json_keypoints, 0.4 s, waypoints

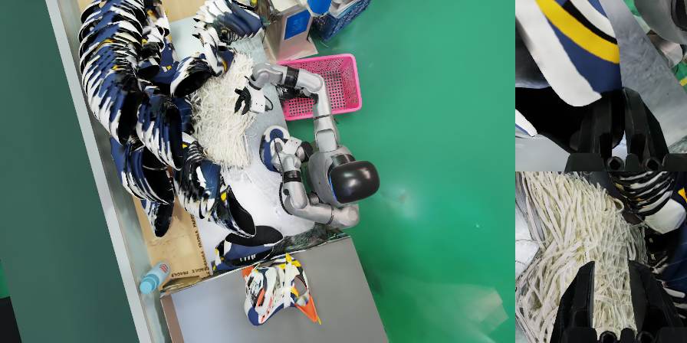R 258 -332 194, 63 45 -63, 78 -36 51, 25. L 135 -83 78, -17 19 -97, -75 61 26, 9. Camera 263 -59 1322, -1 -4 -100, -96 28 0
{"right": {"points": [182.4, -386.2, 269.6, 240.2, -323.6, 182.1, 275.4, -339.8, 205.3]}, "left": {"points": [155.8, -106.0, 193.4, 124.0, -73.9, 81.3, 145.6, -91.3, 73.8]}}

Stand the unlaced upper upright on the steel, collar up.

{"right": {"points": [182.3, -386.2, 269.4, 239.6, -323.4, 181.5, 275.7, -340.1, 205.4]}, "left": {"points": [148.6, -113.1, 196.6, 115.4, -69.9, 86.8, 154.8, -97.9, 75.2]}}
